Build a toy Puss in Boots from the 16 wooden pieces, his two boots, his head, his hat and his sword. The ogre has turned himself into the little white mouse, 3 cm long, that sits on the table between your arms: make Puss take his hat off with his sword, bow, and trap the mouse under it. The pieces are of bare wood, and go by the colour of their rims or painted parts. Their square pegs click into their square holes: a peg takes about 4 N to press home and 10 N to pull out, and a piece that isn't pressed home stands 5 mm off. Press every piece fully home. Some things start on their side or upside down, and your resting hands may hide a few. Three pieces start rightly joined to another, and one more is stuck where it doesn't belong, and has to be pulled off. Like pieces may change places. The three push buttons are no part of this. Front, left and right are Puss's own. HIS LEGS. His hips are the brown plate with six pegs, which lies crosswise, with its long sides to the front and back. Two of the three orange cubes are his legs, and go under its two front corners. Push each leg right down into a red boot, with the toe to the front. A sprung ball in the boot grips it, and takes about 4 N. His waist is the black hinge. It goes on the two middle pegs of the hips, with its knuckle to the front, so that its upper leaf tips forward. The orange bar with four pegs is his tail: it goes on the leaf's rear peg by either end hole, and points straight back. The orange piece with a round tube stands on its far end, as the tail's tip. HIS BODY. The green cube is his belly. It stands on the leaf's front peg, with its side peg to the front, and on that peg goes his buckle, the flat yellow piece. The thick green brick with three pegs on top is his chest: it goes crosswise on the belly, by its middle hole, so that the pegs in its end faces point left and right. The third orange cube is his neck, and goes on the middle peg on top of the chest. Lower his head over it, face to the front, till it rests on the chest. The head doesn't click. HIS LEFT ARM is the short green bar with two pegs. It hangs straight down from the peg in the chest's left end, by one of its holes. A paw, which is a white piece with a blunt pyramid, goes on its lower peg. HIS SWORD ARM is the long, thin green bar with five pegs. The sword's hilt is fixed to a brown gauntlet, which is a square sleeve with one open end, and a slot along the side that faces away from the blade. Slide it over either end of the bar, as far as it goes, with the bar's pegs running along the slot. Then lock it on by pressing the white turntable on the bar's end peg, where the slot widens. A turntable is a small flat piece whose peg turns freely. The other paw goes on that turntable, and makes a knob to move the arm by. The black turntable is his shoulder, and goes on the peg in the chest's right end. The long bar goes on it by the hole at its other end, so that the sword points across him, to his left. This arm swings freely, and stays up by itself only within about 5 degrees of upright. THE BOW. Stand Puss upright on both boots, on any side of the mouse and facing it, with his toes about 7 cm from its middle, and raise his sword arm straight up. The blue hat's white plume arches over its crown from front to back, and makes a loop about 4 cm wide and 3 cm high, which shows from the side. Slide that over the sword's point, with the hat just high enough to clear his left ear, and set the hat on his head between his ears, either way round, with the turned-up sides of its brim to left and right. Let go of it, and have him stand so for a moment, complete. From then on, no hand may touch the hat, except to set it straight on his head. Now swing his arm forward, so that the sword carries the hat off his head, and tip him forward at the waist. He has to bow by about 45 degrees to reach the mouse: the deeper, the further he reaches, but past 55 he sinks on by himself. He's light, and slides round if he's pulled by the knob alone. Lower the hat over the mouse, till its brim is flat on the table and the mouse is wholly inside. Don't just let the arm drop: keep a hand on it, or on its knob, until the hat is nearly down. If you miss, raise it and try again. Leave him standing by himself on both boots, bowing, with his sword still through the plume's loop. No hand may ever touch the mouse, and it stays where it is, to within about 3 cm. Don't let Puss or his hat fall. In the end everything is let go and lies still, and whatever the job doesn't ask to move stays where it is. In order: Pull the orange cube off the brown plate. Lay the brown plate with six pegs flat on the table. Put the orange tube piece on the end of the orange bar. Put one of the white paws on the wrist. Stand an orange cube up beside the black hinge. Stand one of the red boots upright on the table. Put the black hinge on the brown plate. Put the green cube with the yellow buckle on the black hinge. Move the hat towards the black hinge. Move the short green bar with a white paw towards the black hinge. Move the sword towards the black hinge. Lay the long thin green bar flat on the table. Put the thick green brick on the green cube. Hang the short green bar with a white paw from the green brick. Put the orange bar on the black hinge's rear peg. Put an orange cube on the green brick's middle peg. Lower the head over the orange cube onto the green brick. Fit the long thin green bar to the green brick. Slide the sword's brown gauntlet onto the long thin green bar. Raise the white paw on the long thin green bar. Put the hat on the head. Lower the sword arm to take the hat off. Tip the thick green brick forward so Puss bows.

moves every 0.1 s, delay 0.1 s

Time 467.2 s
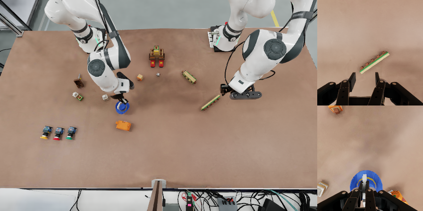C571 R441708328504600499574497433009e403579424 L590685330499600500400499499046e619565433

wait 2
R514490501500492501492
R529480501500485501492
R543482502500480501492
R550487504502479501492
R549496503502480502492
